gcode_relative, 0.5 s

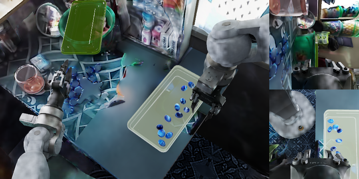R 364 41 109, -14 10 -99, 59 81 0, 43. L 550 492 117, 99 -11 -1, 1 0 100, 44. Camera 12 184 861, 51 8 -86, 4 -100 -6

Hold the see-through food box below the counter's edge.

T1 G91 G1 X-41.1 Y-54.9 Z11.8 A0.0 B0.0 C0.0 S44.7
T2 G91 G1 X0.6 Y-0.3 Z-0.2 A0.0 B0.0 C0.0 S44.9
